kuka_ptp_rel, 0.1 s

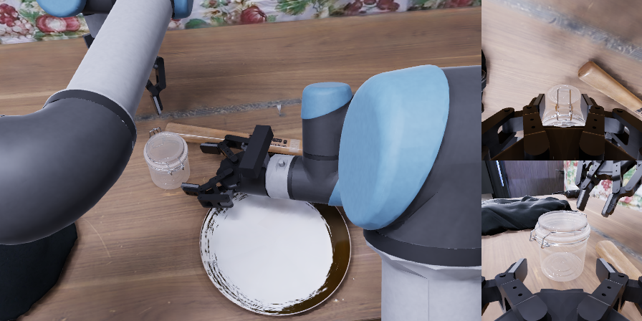R joints -182 -47 96 -10 30 -215, 596 73 50, 43 85 -31, 89 -45 0, 85. L joints -192 -34 46 -74 -107 -29, 711 161 89, -49 -19 -85, 36 -93 0, 45. Camera 95 56 793, 56 -7 -82, -13 -99 0

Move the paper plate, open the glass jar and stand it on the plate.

R: PTP_REL {A1 1.10, A2 0.67, A3 -0.87, A4 -0.96, A5 0.95, A6 1.38}
R: GRIP(85.0)
L: PTP_REL {A1 -0.11, A2 -0.21, A3 1.42, A4 -1.22, A5 -0.13, A6 -0.30}
L: GRIP(41.8)
